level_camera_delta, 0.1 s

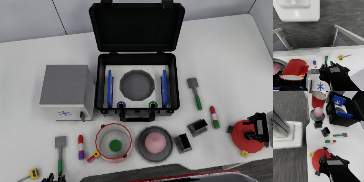R 365 757 216, -32 93 21, -2 -22 97, 27. L -247 775 67, -8 79 61, -99 0 -13, 23. Camera 827, 0 91 42, 100 0 0

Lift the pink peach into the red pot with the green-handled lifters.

R477493522522468487499 L500500500500500500501
